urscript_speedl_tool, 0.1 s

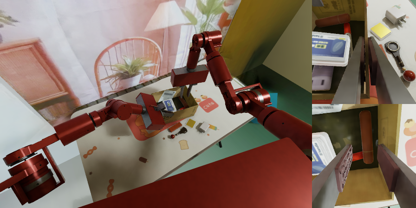R 153 591 529, 0 100 1, 97 0 23, 31. L 71 599 410, 74 61 30, 34 6 -94, 4. Base. Head -17 52. Camera 692, 0 79 62, 100 0 0

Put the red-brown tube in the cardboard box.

speedl(in_tool([-0.048, -0.037, -0.091, 0.03, 0.09, 0.53]), a=5) # right
rq_move(173) # right
speedl(in_tool([0.000, 0.000, 0.000, 0.00, 0.00, 0.00]), a=5) # left
rq_move(255) # left
set_base([0.000, 0.000, 0.00])
set_head([0.00, 0.00])
